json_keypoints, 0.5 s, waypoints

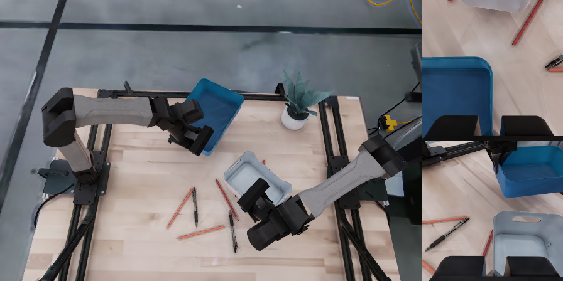R -97 -81 133, 61 55 -57, 72 -68 12, 1. L 111 118 109, -5 -38 -92, -85 50 -16, 2. Camera -309 47 1031, 42 -2 -91, 1 -100 3
{"right": {"points": [-170.5, -147.6, 201.1, -104.7, -74.1, 131.9, -89.5, -88.4, 134.3]}, "left": {"points": [116.6, 163.5, 220.3, 101.3, 123.5, 107.7, 119.8, 112.8, 111.0]}}

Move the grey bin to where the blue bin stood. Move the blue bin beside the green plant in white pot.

{"right": {"points": [-170.4, -147.6, 201.1, -104.4, -74.4, 131.9, -89.9, -88.0, 134.3]}, "left": {"points": [175.2, 87.3, 204.7, 141.1, 66.3, 91.2, 150.2, 48.7, 93.5]}}
